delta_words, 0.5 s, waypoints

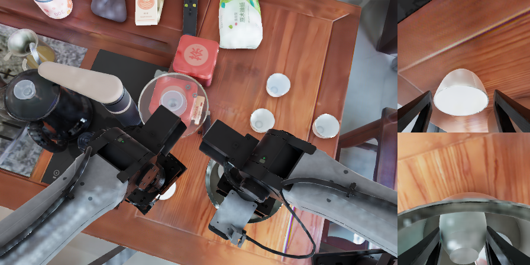R 89 567 3, -6 98 -21, -87 5 49, 48. L -75 583 26, 13 98 -12, 68 0 74, 71. Camera 630, 1 97 24, 100 -1 0

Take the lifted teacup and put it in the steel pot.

R right 1 up 5 away 2 tipaway 0 open 13 L right 1 near 1 tipaway 0 close 6
